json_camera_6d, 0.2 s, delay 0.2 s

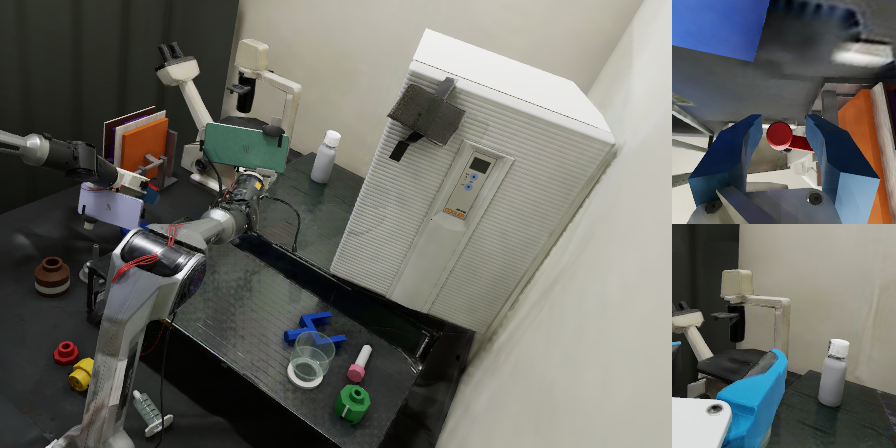R -165 -177 1053, 1 -61 79, 97 20 14, 65. L -490 -74 1218, 4 20 98, -92 -38 12, 40. Camera 786, 29 -81 -51
{"right": {"position": [-0.165, -0.177, 1.053], "rotation": [0.245, -0.768, -0.591, 0.969, 0.202, 0.140], "gripper": 0.065}, "left": {"position": [-0.490, -0.074, 1.218], "rotation": [-0.399, 0.902, -0.164, -0.916, -0.384, 0.119], "gripper": 0.040}}

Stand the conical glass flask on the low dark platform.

{"right": {"position": [-0.175, -0.113, 1.061], "rotation": [0.278, -0.797, -0.536, 0.960, 0.213, 0.181], "gripper": 0.109}, "left": {"position": [-0.468, -0.095, 1.181], "rotation": [-0.440, 0.893, -0.097, -0.887, -0.416, 0.199], "gripper": 0.041}}
